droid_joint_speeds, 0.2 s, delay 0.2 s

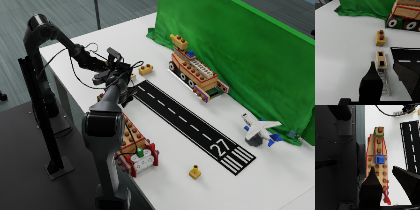R joints 51 88 -73 14 65 -44, 172 -3 178, 0 34 -94, 100 1 0, 52. L joints -5 93 -29 -29 -21 19, 365 309 47, 74 11 -66, 17 -99 2, 53. Camera -192 -832 994, 41 62 -67, 84 -55 0

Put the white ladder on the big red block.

[0.00, 0.00, 0.00, 0.00, 0.00, 0.00, 0.48, 0.00, 0.01, 0.01, 0.02, -0.03, -0.03, 0.46]
